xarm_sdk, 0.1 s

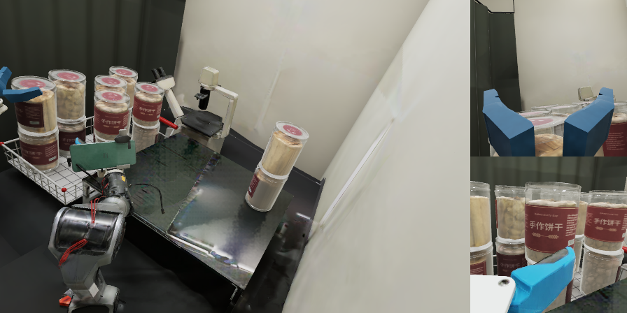R 312 42 281, 56 83 7, 83 -56 1, 120. L 236 270 402, 86 -7 51, -1 -99 -11, 119. Camera -252 -529 800, 84 21 -51, 39 -87 29
right.set_servo_cartesian([311.7, 42.3, 280.9, 10.3, -86.2, -134.3])
right.set_gripper_position(848)
left.set_servo_cartesian([236.4, 270.2, 402.4, -11.8, -58.4, -170.7])
left.set_gripper_position(845)

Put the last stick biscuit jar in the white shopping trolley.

right.set_servo_cartesian([323.4, 10.8, 276.3, -4.9, -86.9, -123.9])
right.set_gripper_position(847)
left.set_servo_cartesian([241.0, 258.1, 412.9, -11.1, -57.8, -174.3])
left.set_gripper_position(850)
